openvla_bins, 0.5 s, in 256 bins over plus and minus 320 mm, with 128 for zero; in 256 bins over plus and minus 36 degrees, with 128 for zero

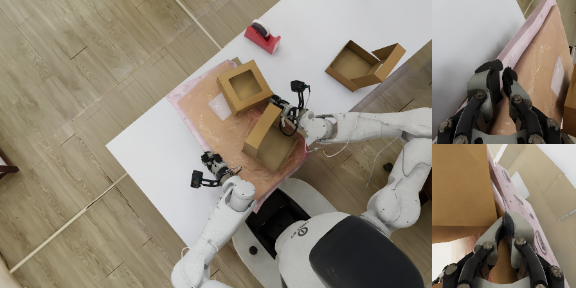R 219 -178 1290, -66 -52 54, 65 -4 76, 0. L -34 40 1269, -52 -60 61, 13 -76 -64, 0. Camera 1420, 0 -10 -100

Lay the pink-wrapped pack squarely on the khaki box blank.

142 118 129 128 127 124 0 143 119 129 128 128 126 0
